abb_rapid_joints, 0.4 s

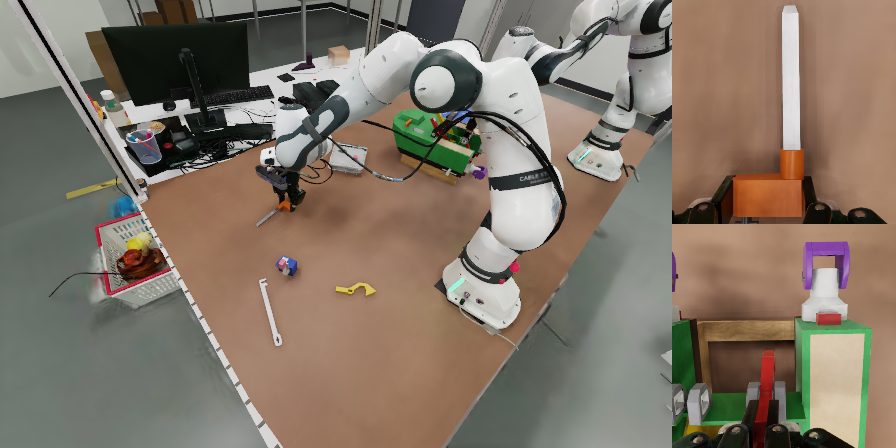R joints 36 32 29 -90 -20 120 -122, 356 77 189, 4 1 -100, -23 97 0, 10. L joints 13 37 7 -105 7 143 -88, 600 770 15, -3 15 -99, 98 20 0, 49. Camera -50 1170 752, 47 -48 -74, -66 -75 7
T_ROB_R: MoveAbsJ [36.2,32.4,29.0,-89.9,-19.8,119.6,-121.7], vmax, fine, tool0;
T_ROB_R: g_MoveTo 10.3;
T_ROB_L: MoveAbsJ [12.7,37.4,6.5,-105.2,6.9,142.6,-87.8], vmax, fine, tool0;
T_ROB_L: g_MoveTo 48.7;

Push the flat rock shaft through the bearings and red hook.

T_ROB_R: MoveAbsJ [36.2,32.1,29.1,-90.3,-19.7,119.8,-121.6], vmax, fine, tool0;
T_ROB_R: g_MoveTo 0.2;
T_ROB_L: MoveAbsJ [10.1,31.1,6.1,-108.2,9.6,135.7,-85.0], vmax, fine, tool0;
T_ROB_L: g_MoveTo 8.6;
